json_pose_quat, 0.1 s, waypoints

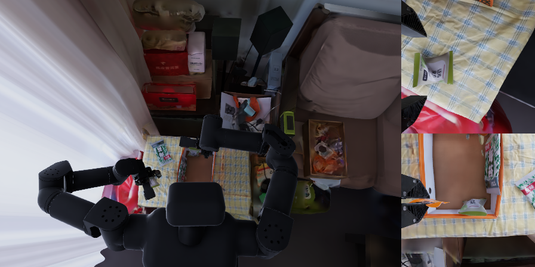R 376 -35 181, 8 0 -100, 99 -9 8, 7. L 229 256 65, -1 -2 -100, -45 89 -1, 87. Camera 38 -21 1417, 33 2 -94, 7 -100 0
{"right": {"position": [0.376, -0.035, 0.181], "rotation": [0.027, 0.738, 0.674, 0.030], "gripper": 0.007}, "left": {"position": [0.229, 0.256, 0.065], "rotation": [0.007, 0.230, -0.973, 0.007], "gripper": 0.087}}

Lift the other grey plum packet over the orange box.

{"right": {"position": [0.378, -0.036, 0.181], "rotation": [0.024, 0.739, 0.672, 0.033], "gripper": 0.000}, "left": {"position": [0.231, 0.262, 0.064], "rotation": [0.005, 0.236, -0.972, 0.005], "gripper": 0.088}}
